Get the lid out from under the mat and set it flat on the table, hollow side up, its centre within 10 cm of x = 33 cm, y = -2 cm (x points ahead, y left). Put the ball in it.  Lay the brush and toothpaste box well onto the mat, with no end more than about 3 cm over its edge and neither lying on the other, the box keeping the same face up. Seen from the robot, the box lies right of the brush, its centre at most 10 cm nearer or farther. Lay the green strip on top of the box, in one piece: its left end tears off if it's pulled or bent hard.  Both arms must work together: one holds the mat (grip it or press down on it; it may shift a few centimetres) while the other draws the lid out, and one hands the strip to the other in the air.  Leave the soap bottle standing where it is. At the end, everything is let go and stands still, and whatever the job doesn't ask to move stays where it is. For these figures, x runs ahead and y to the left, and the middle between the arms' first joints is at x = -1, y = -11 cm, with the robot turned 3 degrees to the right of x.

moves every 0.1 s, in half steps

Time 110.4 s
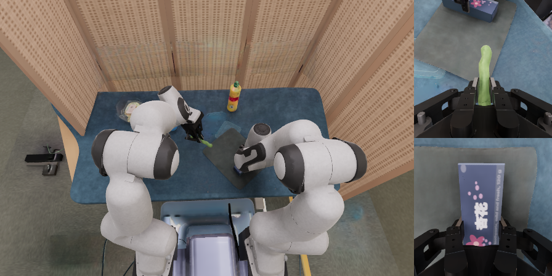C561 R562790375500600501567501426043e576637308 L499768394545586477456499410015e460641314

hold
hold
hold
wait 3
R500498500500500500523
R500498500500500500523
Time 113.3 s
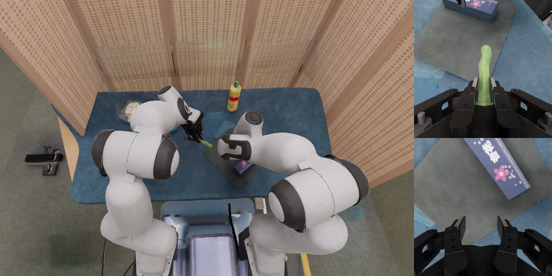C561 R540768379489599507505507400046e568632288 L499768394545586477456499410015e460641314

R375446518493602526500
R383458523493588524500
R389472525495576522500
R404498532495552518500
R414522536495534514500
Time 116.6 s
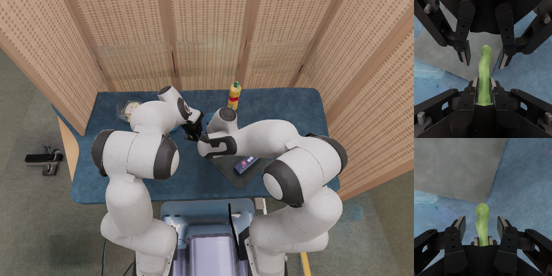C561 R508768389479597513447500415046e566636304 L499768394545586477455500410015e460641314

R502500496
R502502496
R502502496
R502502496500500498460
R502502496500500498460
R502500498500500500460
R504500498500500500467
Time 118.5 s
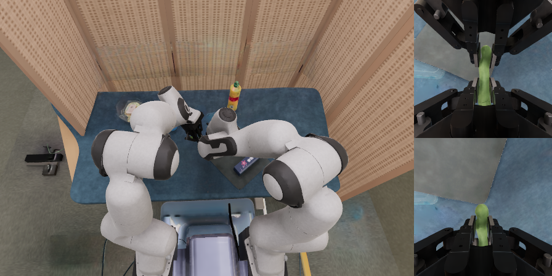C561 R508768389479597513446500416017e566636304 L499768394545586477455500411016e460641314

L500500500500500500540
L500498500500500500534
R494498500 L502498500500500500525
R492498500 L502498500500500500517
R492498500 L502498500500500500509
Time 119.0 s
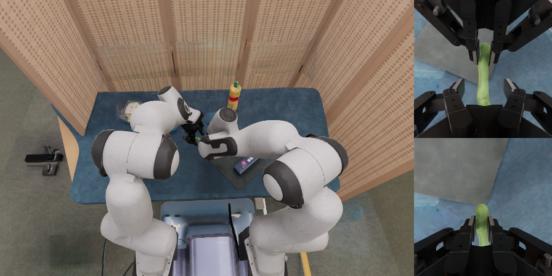C561 R509768389480597514446501416017e566636303 L499768394545586477455500410057e460641314

R494500502
R494500502
R496500502
R496500502
R496500502
R496500502
hold
L496484502
L490470506
R514502497 L489450516502504500500
R531506487 L485434521502510500500
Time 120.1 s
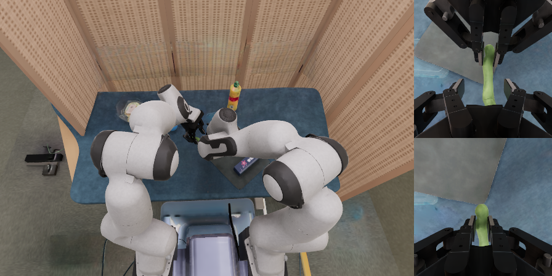C561 R508768388479597513446500416017e566636303 L499766396545587479455502411058e460641313

R559510477500494500490 L504436540508528498500
R584514466500490498490 L521448559514546499500
R606512465502474496490 L545480574522570497466
R618510465502460496490 L562512587528586497466
R625506470502442496490 L566548585530598497470
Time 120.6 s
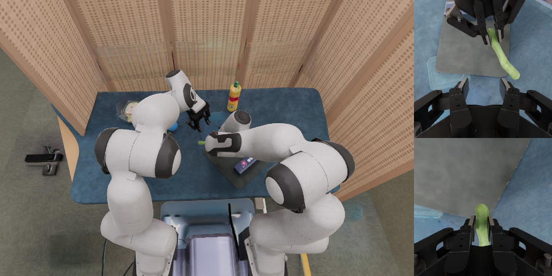C561 R522771385476597510460499409017e568635300 L505757407538590479427515433041e462643317

R629504472502430496490 L562572583532602497478
R631502476502422496490 L555582579532604497487
R631502478500420498490 L548582582536604498500
R627502478500418498490 L546578584538602498500
R625504480498416498490 L548574586540602496500
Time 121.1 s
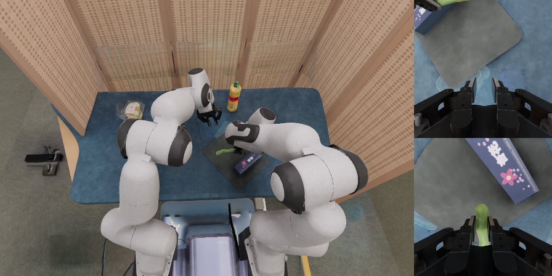C561 R546772382475597499508501400017e572634297 L516770419525595480403525497024e468654330

R621506481498418496490 L546566580536596496500
R617506485498420496490 L543562574534588498500
R597514488498432498490 L529548559526566497500
R578522491496444498490 L520536549518548499500
R550528494496464498490 L506522534510530500500
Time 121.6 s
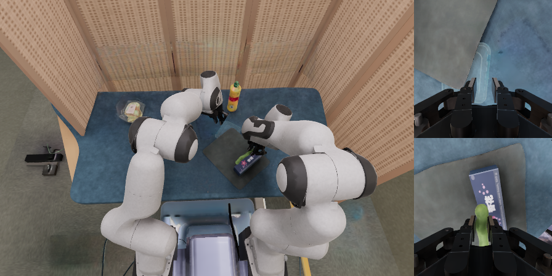C561 R563773380478597491548503412017e575634298 L524779428520597487413524543024e472663337

R530530497494478498490 L499512526506516500500
R516526499494488498490 L497506518504508500500e483514515
R512518501494492498490 L495504514e483510513
R512514501496496498490 L495504512
R514510501 L493506512
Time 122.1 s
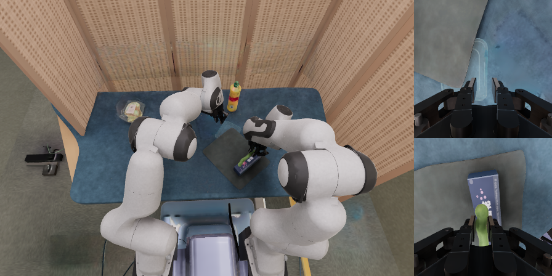C561 R565775380478597488555502416017e577634301 L524780430519597488416523550024e471665339

R514510501 L494506510
R514508501 L498506506
R512508501
R508506500
R504504500
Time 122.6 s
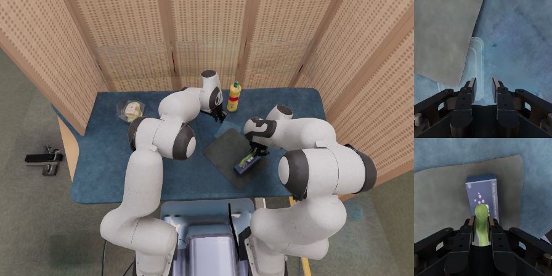C561 R567776380479597487556501417017e577635302 L524781431519597488416523550024e470666340

hold
hold
hold
hold
hold
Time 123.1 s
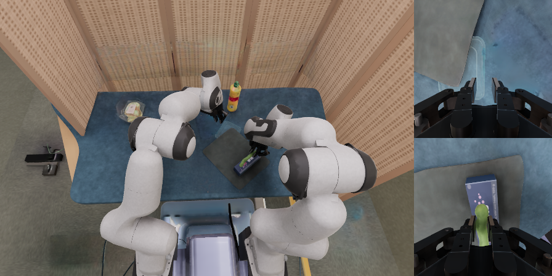C561 R567777380479597487556501417017e578635303 L524781431519597488416523549024e470666340

hold
hold
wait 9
R500504496 L500512496
R500510496 L502526492
R502520494 L505546488500502500500
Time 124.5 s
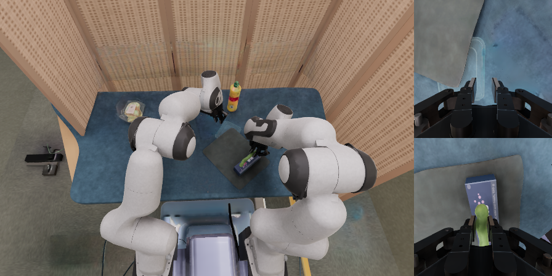C561 R567777380479597487556500417017e578635303 L524782431519597488416523549024e470667340

R504528492500502500490 L509564486
R504536492 L511568484
R506542494 L515566487e493530522
R506542498 L514550491e489526520
R506542500 L512536495
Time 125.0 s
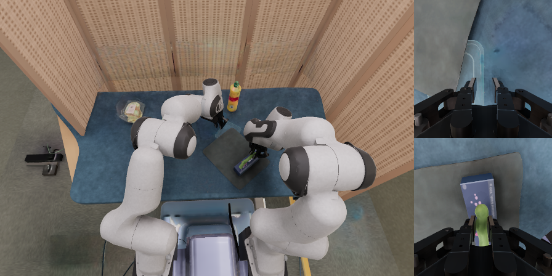C561 R567780379479597486555500417017e578636304 L525792428518598488416522550024e470670343

R506536502 L508522498
R508530502 L506514500
R508524502 L506508500
R508520504 L506506500
R508518504 L506506500
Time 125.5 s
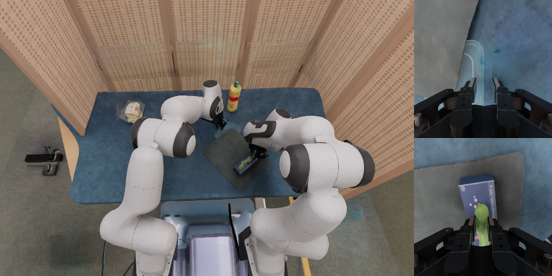C561 R567782379479597486555500417017e579636306 L525794428518598488416522550024e470671344

R508516504 L506506500
R506516502 L504506500
R504512500 L502506500
R502508498
hold
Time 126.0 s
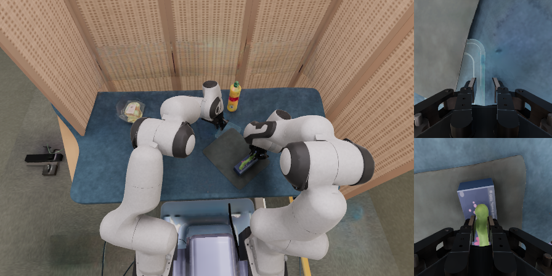C561 R568784379479597487554500416017e580637308 L526795428519597488416523550024e469672344

hold
R500496500
R500496500
R500496500
R500496500
R500496500
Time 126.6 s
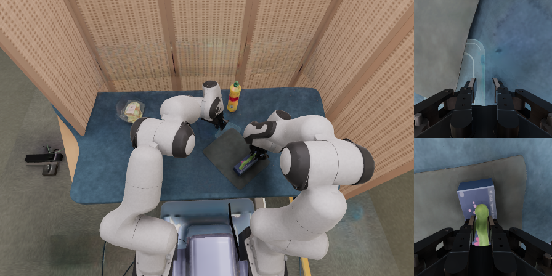C561 R568784379479597487555500416017e580637308 L526795428519597488416523550024e469672344

R500496500
R500496500
R500496500
R500496500
R500496500
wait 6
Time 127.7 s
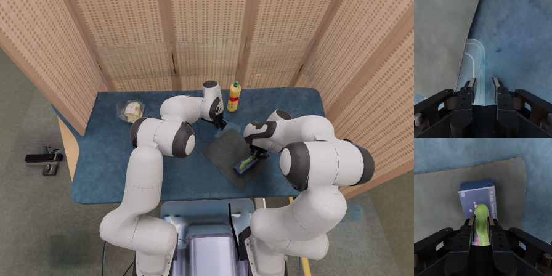C561 R568784379479597487555501416017e580637308 L526795428519597488416523550024e469672344

R498500498500502500519
R498500498500502500519
R498500498500502500519
R498500498500502500511
hold
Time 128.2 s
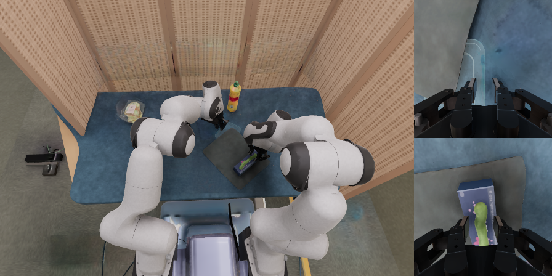C561 R568784379480597487555500416036e580637308 L526795428519597488416523550024e469672344

hold
hold
hold
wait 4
R500484502
R500470502
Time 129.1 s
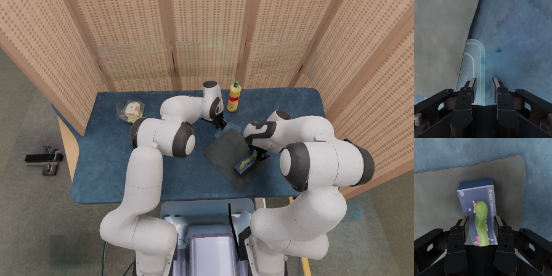C561 R568783379479597488554501416036e579637307 L526795428519597488416523550024e469672344

R492456504500508498500
R482446503500516496500
R464456508500534490500
R447468512501548486500 Le488504505
R433488515501562484500 Le486504505
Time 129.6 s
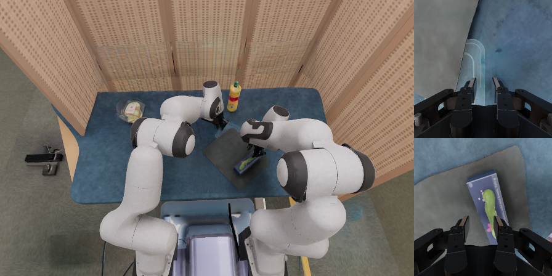C561 R563776382482598493536500407036e576635301 L526795428519598488416522550024e469672344

R427502521503570480500
R431516523503570478500
R435524523503568480500
R449542522503554484464
R463560520501540488464
